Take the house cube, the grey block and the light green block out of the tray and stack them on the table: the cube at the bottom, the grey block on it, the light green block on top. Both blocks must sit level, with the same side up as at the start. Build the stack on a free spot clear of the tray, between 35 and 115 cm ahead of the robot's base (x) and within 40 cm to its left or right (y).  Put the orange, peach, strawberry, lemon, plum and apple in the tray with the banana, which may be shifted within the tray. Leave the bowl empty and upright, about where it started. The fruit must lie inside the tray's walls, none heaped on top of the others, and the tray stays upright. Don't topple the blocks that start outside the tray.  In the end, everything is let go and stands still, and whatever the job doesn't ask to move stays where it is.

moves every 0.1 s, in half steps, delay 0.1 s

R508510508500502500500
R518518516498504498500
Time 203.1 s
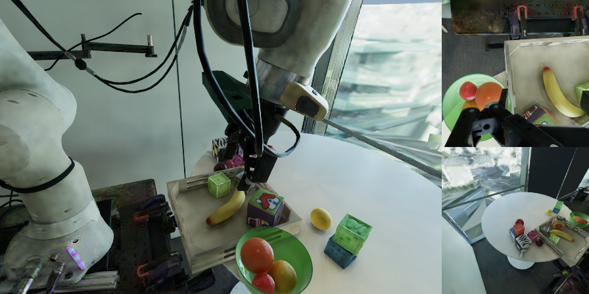C528 R507563342470595505471486594087e416453336

R533534528495518495500
R542544540490532492500
R547550547487542488500
R548552549485548489500
R545552547487550487500
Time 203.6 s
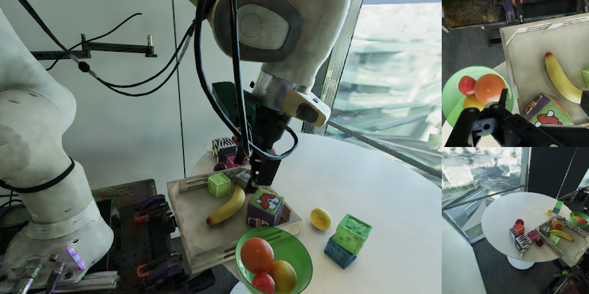C528 R513569346476597504483492598087e420453337

R545550547487552487500
R545550545489554486500
R545550545491554486500
R542552544493554485500
R542552544493554485500
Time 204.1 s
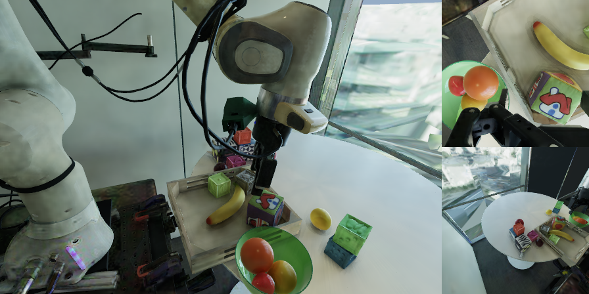C528 R522578354486599502514500599087e427453341

R540554542493554485500
R538552541495552487500
R527540529496540491500
R524536523498532492500
R520532518499528494500
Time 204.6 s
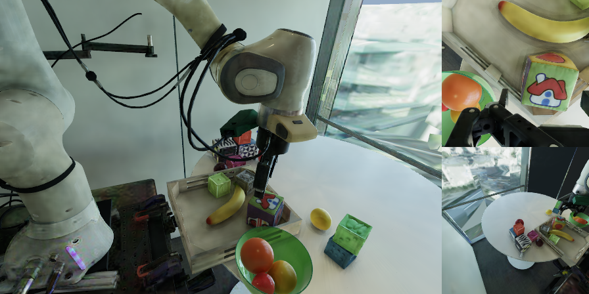C528 R529587361495600501542501591087e434455344

R518528516499524494500
R514526515499522494500
R511520514499518496500
R508520510500512498500
R506518509500508498500
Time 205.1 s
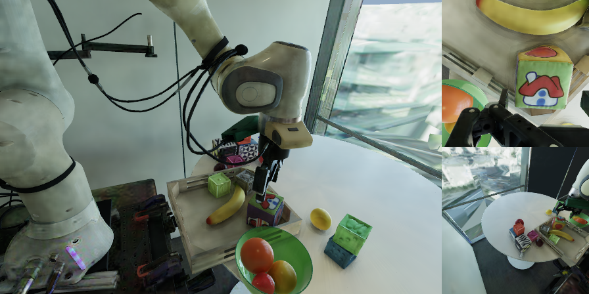C528 R532592363499600501552500585087e438456346

R506520509500508498500
R506520509500508498500
R504516509500506500500
R502512508
R501506506
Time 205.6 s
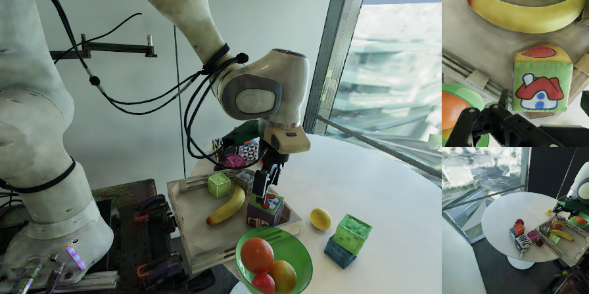C528 R533595364500600500555500584087e441457347

R501502506
R501500506
R501500506
R501500506
R503500505
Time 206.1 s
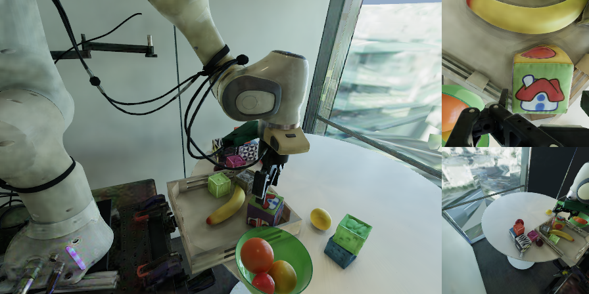C528 R533596364500600500555500583087e441457347

hold
hold
hold
hold
hold
hold
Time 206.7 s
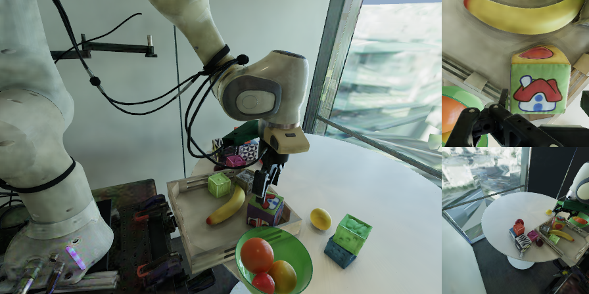C528 R533596365500600501556500583087e442457347

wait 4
R498504498
R500508498
R500514498
R502518500
R504522499
R504524499
R504528499
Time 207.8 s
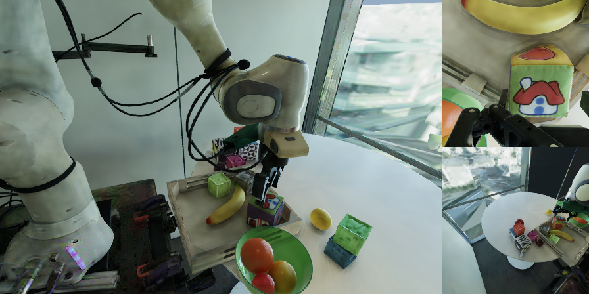C528 R533598365500600500557500582087e444458348

R504530499
R502532500
R502532502
R502528502
R502524500
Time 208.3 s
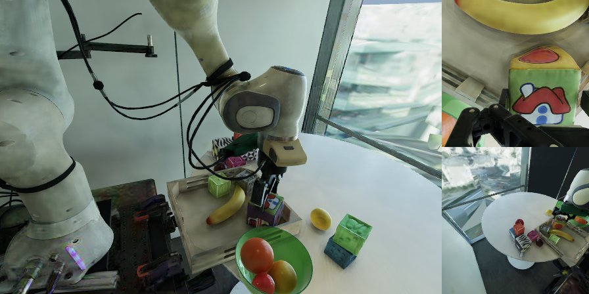C528 R533604365499600500557500582087e447459349

R500520500
R500520498
R500516498
R498514498
R498512498
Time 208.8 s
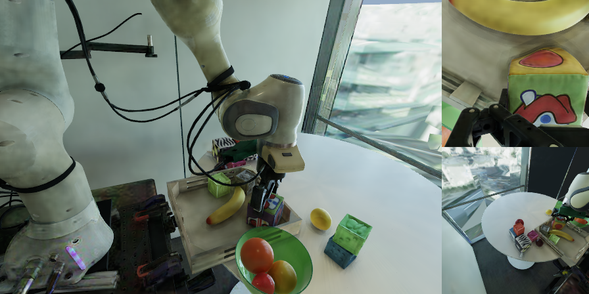C528 R533607365499600500558500582087e450461350

R498508498
R498506498
R498502498
hold
R498500498500496498460
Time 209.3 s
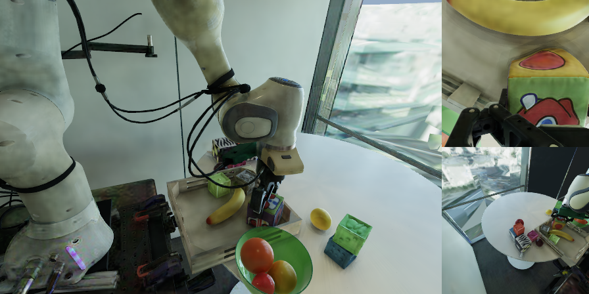C528 R533609365499600500558500582087e451461350

R498500498500496498460
R497500497500496498460
R495502497500498500460
R495502497500498500460
R495502497500500500460
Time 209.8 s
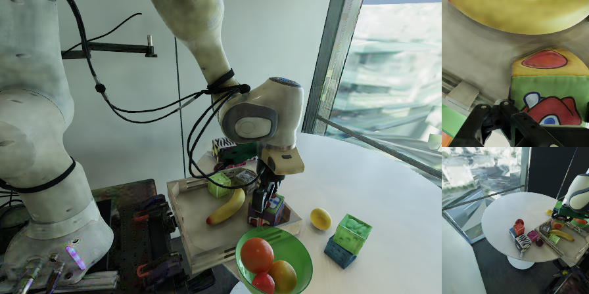C528 R533608365500600500556500583071e451461350

R495500497500500500460
R495500497
R495500497
R498498498
R498498498
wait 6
R493486497
R489472494
R487444499500498500490
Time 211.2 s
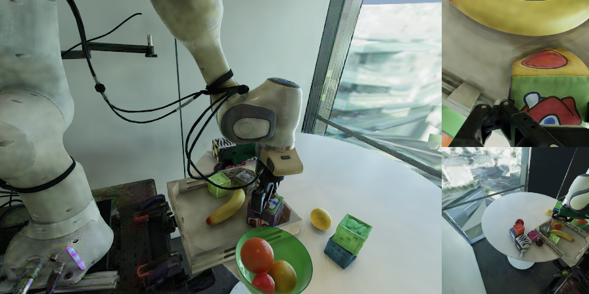C528 R533609365500600500556500583071e450461350

R488418503500496500490
R506402519500488500490
R521396532498482500490
R541412548498476500490
R560434560496474501490
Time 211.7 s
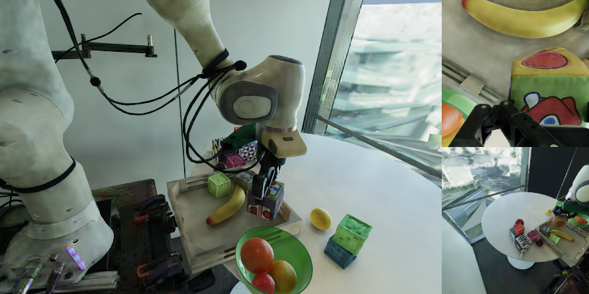C528 R532596367501600502552498585071e442457348

R572454564496474501490
R579474569496474501490
R587490569495474503490
R592502572495474503490
R573508553495482503490
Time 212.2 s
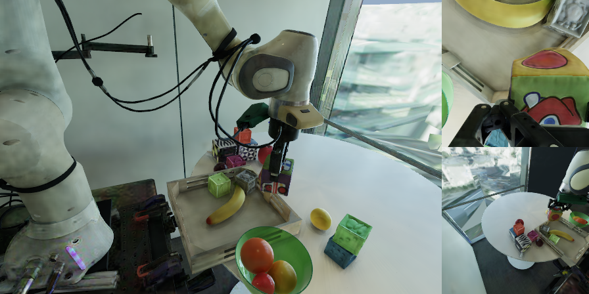C528 R541587377502600502540497592071e442458349

R576516555495482503490
R579518558495480503490
R587518567495476503490
R571514554497480503490
R572526556497480503490
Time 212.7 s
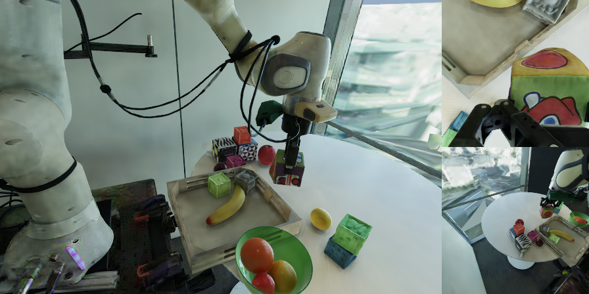C528 R552587387502600502529498596071e452462354

R574536557497478503490
R579542562497478503490
R577558561495478503490
R569570554495480503490
R559570544495482503490
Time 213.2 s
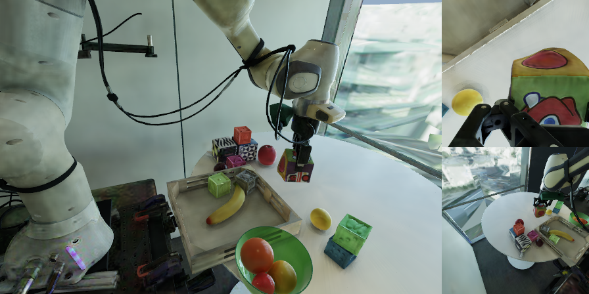C528 R562591396501600502516497599071e462469359

R546568531497486503490
R538558522496490501490
R530550516496494501490
R528540514
R526534515
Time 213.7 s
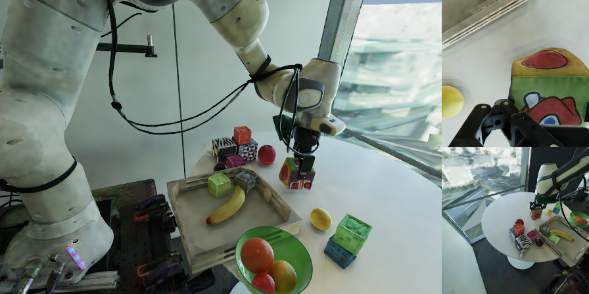C528 R566603401499600501509499600071e470477363

R525532513
R523530513
R521526512
R521524512
R521522512
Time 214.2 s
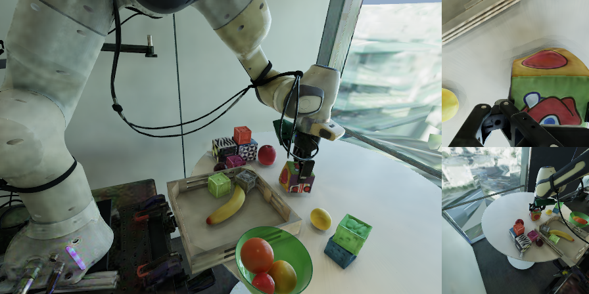C528 R567606401498600501509499600071e472479364

R521520512
R521520512
R519518512
R519518512
R519516512
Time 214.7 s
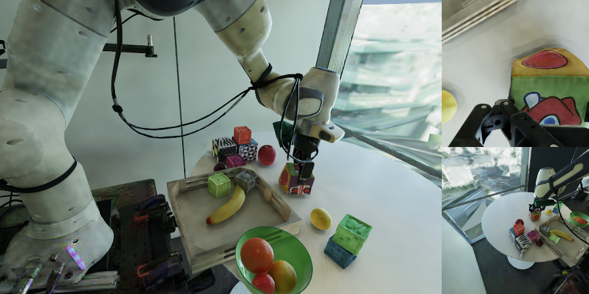C528 R567608401498600501509499600071e473480364

R519514512
R519514512499496496517
R519512512499496496517
R516512509500498498517
R511510506500500498511
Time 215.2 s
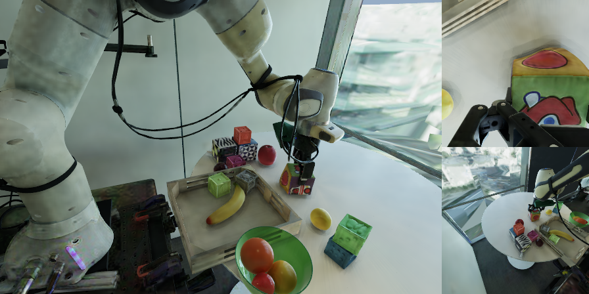C528 R568609402500600501507499600080e473481364

R509506502
R504502499
hold
R498496498
R498496498
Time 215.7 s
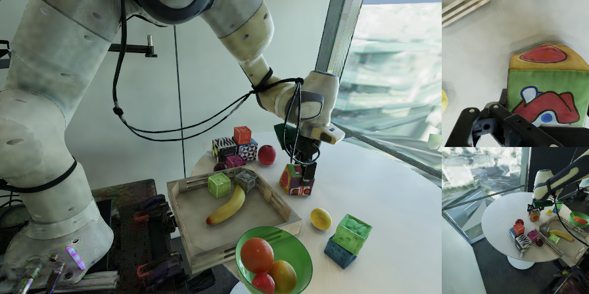C528 R570610403500600501507499600087e474483365

R497496497
R498496498
R496496499
R496496499
R496496499
R496496499
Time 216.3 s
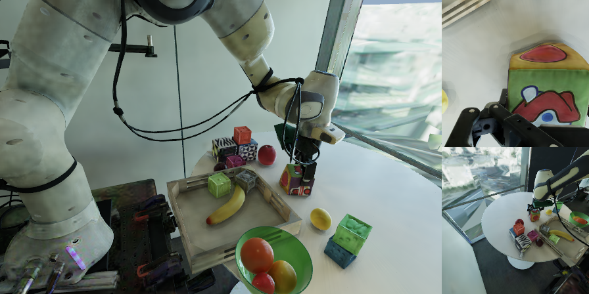C528 R570610403500600501508499600087e475483365

R496496499
R496496499
R496498499
R495498497
R495500497
R495500497
R495500497
R496500499
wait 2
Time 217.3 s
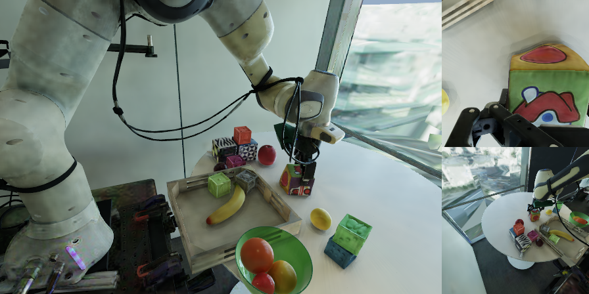C528 R570610403500600501508499600087e474482365

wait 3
R500486500
R498472498
R487448497500494500500
R476428495498490502500
R451428492498476502500
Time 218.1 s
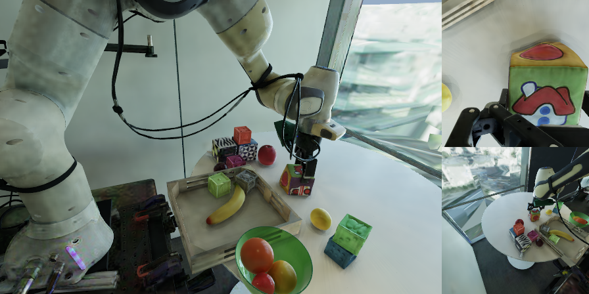C528 R570606403502600501507499600087e472480364

R428434489499462504500
R409454485499450504500
R398470482499446504500
R393484479498444502500
R393492481500442500500
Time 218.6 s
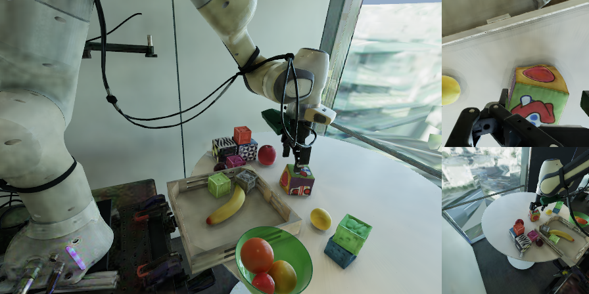C528 R560597402500600500487500599087e464471361

R395496480500442500494
R397498480502442500494
R402500481502444500493
R412500483502448498500
R431498485502458498500
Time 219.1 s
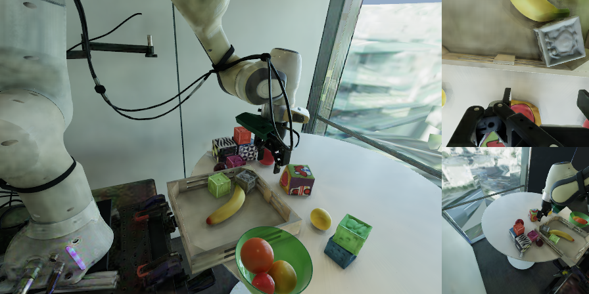C528 R539597400499600500451500587080e453463357

R446500487502466498500
R459500489502472498500
R469502490502478498500
R476502493502480498500
R485500495502484498500
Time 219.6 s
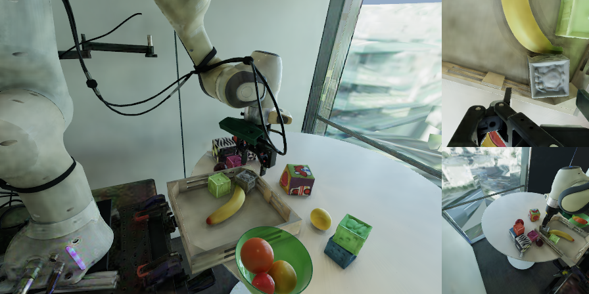C528 R528599398499600499437500578079e447460355

R491502496502488498500
R495504497502490498500
R498506498503492497500
R500508500504494499500
R502504500502494500500
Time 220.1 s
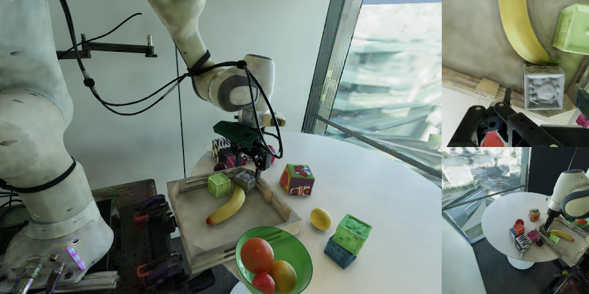C528 R523601397499600499432500573079e445459354

R507500503
R511496504
R513494503
R513494503
R513494503
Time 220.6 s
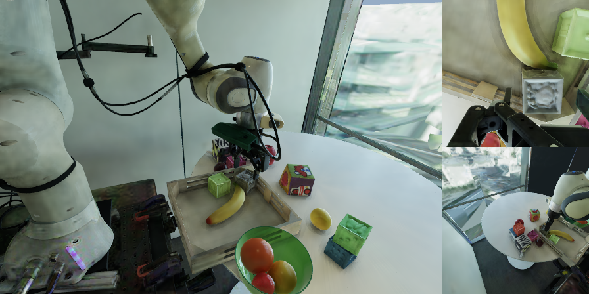C528 R522602397499600499431500573079e445459354

R513496503
R511496504
R509496504
R507498505
R503500503
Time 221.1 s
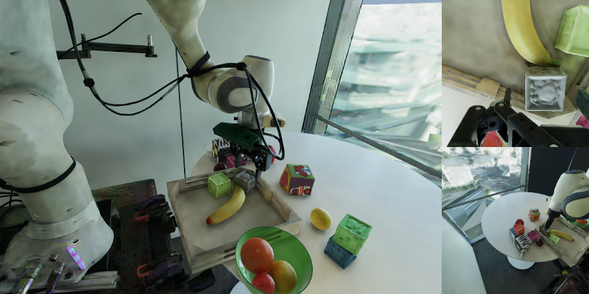C528 R524601397500600500430500572079e445459354

hold
hold
hold
hold
hold
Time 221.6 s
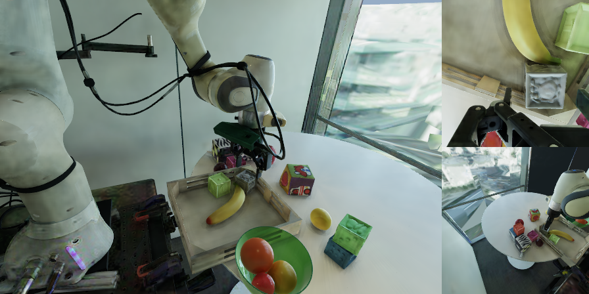C528 R524601397500600500430500572079e445459354

hold
hold
hold
hold
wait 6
R498512502
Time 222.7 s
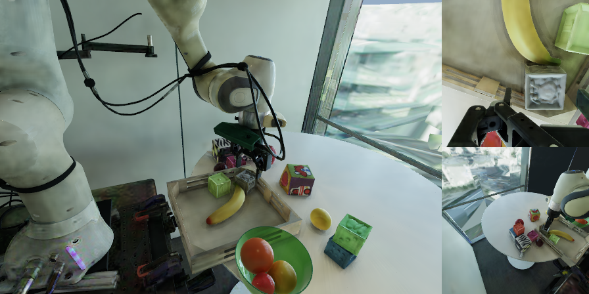C528 R524601397500600500430500572079e446460355

R497524503
R497536505
R499542506502498498500
R504538507
R503534505
R505528503
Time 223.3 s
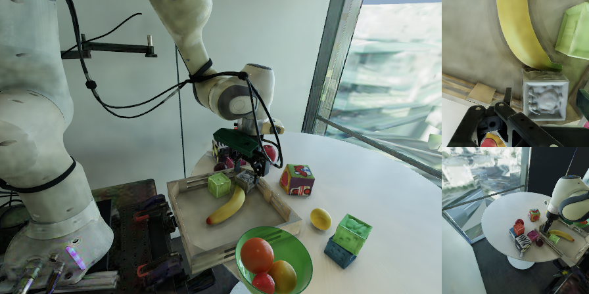C528 R523607397498600500430499572079e449461356

R505524503
R507522503
R507516503
R506514501
R508514500499498494500
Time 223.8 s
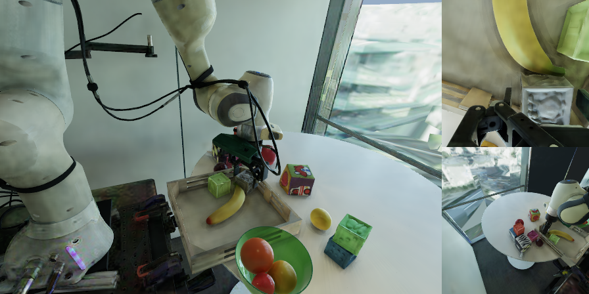C528 R523611398498600501430498572079e452463357

R508512500499498494500
R508508500499498494500
R508506500
R510504500499498494500
R510502498499498494460
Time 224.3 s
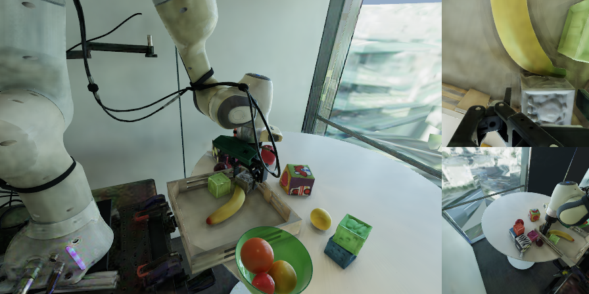C528 R522612398497600501430498571079e453463357

R508502498499500494460
R506502499499500496460
R502502500499502496460
R500502500500502498460
R498500498500502498460
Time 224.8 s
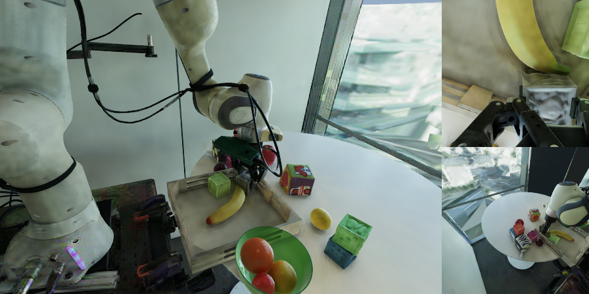C528 R524612398499600500429500570049e453464357

R500500498500502500460
R500500498500502500460
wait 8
R493488497
R489476498
R488444501500508500490
R486416503500512500490
R501390506500526500490
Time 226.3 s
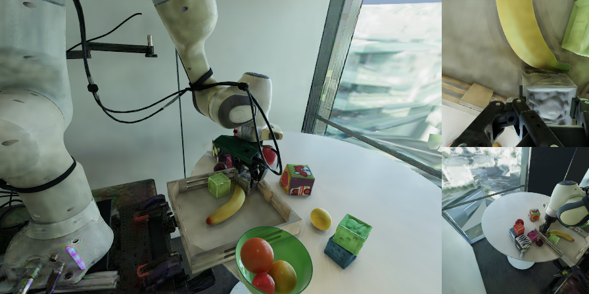C528 R524611398500600500430500571049e452463357

R516376509500538502490
R541382511502548502490
R564394512502552502490
R576418512503552503490
R580440511503552505490
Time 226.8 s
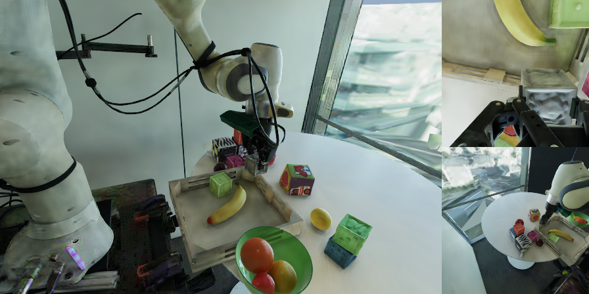C528 R530594399502600499446502584049e444459354

R560464511502540508490
R565478514502538508490
R571484517502540508490
R561488517502534508490
R569490517504538507490
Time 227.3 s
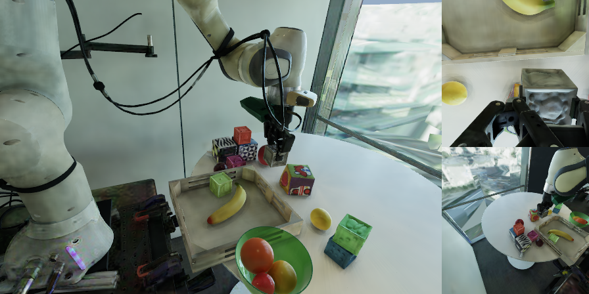C528 R546585400503600499473502596049e449461355

R575490516504540507490
R563492517504534507490
R563500517504532507490
R559508518504530509490
R555512518502528510490
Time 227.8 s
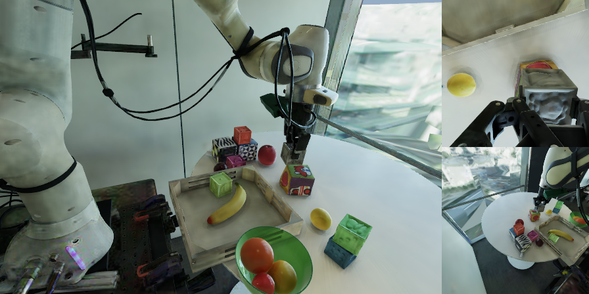C528 R559584400503600499494501600049e457466358

R538510516502520508490
R526516517504514507490
R514520515504510507490
R509520512504508507490
R507520511504508507490
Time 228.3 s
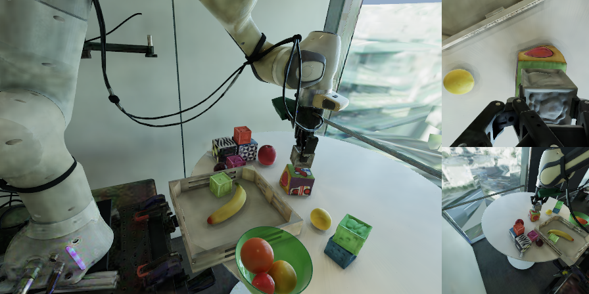C528 R566587401503600499504501600049e463471360

R505516511504506507490
R503514512503504505490
R501514512505504505490
R499514513505504505490
R498512511505502505490
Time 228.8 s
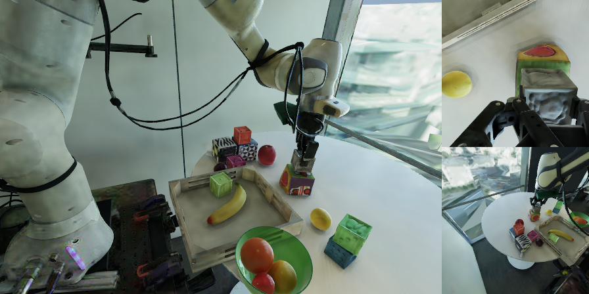C528 R567591401501600498507502600049e466473361

R498506511505502503490
R499502513505502503490
R499498513505502503490
R498496511505502503490
R500496510505502503490
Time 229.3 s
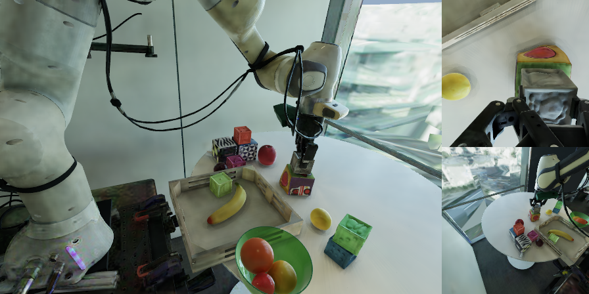C528 R567593402501600498507502600049e467474362

R500498508
R499500504
hold
R496500499
R496500499
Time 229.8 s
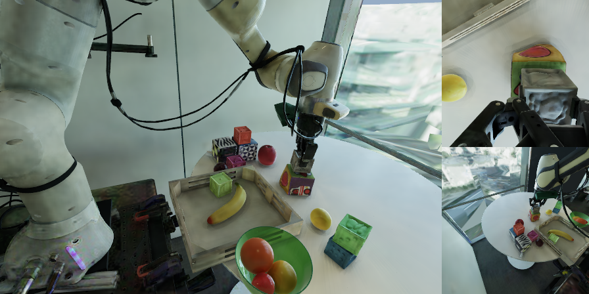C528 R568593403500600500508500600049e467474362

R498498498
hold
hold
hold
hold
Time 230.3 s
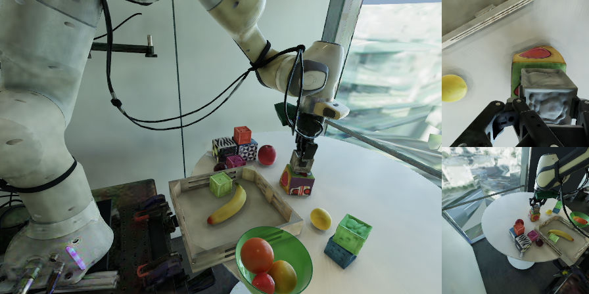C528 R567592403499600500507500600049e467475362

R498504498
R498508498
R498512498
R500512500
R500512500
R502508500
R502506502
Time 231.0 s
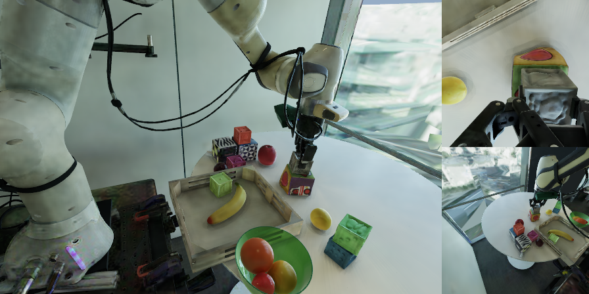C528 R567594403499600500507501600049e468475362

R502504502
R502504502
R502504502
R502504502
R504504501
R502502502
hold
R500502500502500498531
